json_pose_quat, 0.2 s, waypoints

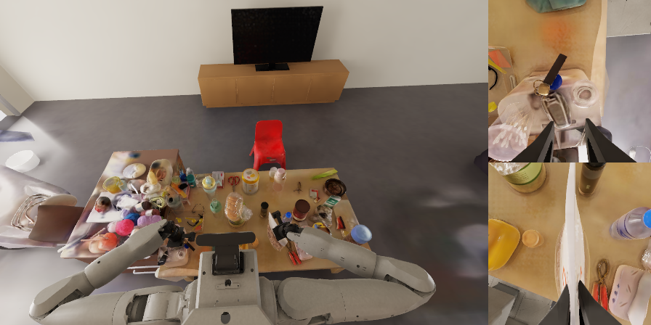R 352 -242 304, 40 17 -90, 39 -92 0, 6. L 311 302 279, -4 -7 -100, -100 6 3, 28. Camera -50 -58 1395, 64 -1 -77, -3 -100 -2
{"right": {"position": [0.352, -0.242, 0.304], "rotation": [0.044, -0.956, -0.192, -0.218], "gripper": 0.006}, "left": {"position": [0.311, 0.302, 0.279], "rotation": [0.036, 0.686, -0.727, 0.012], "gripper": 0.028}}

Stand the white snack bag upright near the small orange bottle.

{"right": {"position": [0.321, -0.243, 0.275], "rotation": [0.049, -0.957, -0.193, -0.209], "gripper": 0.003}}
